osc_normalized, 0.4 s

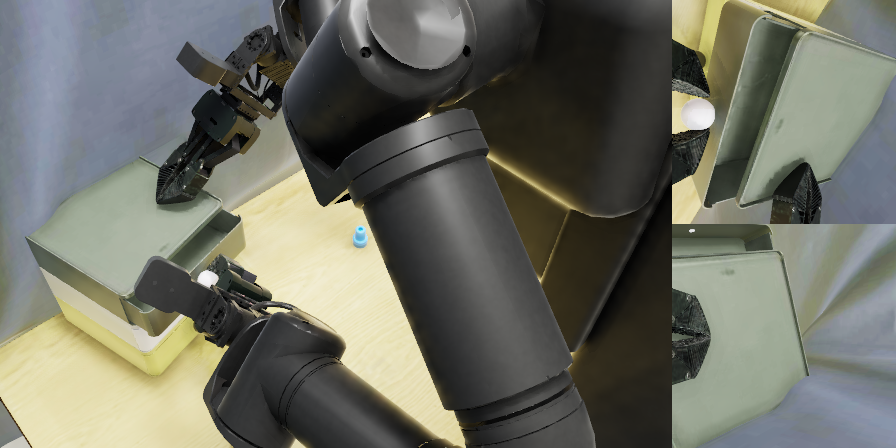R 396 229 225, 8 80 -60, 100 -9 1, 0. L 267 254 180, 78 -18 -60, 21 -83 52, 28. Camera -260 492 972, 47 -43 -77, -67 -74 0

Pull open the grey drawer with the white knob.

[0.001, 0.001, 0.000, 0.000, 0.000, 0.000, 1.00, -0.363, -0.092, 0.000, 0.000, 0.000, 0.000, 0.75]
